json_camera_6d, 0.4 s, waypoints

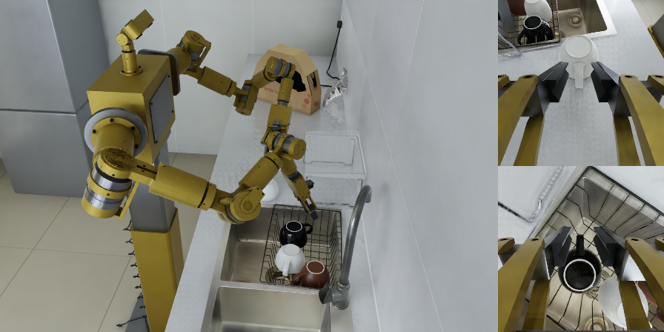R 223 169 1620, 37 65 66, 44 50 -74, 31. L 86 -20 1779, -21 97 -8, -95 -18 26, 33. Camera 1093, 0 -83 -56
{"right": {"position": [0.223, 0.169, 1.620], "rotation": [0.816, -0.570, 0.100, 0.443, 0.504, -0.741], "gripper": 0.031}, "left": {"position": [0.086, -0.020, 1.779], "rotation": [-0.235, -0.130, -0.963, -0.950, -0.181, 0.256], "gripper": 0.033}}

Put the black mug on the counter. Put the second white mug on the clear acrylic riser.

{"right": {"position": [0.222, 0.228, 1.660], "rotation": [0.816, -0.570, 0.100, 0.442, 0.503, -0.742], "gripper": 0.032}, "left": {"position": [0.087, 0.038, 1.816], "rotation": [-0.224, -0.137, -0.965, -0.954, -0.169, 0.246], "gripper": 0.033}}
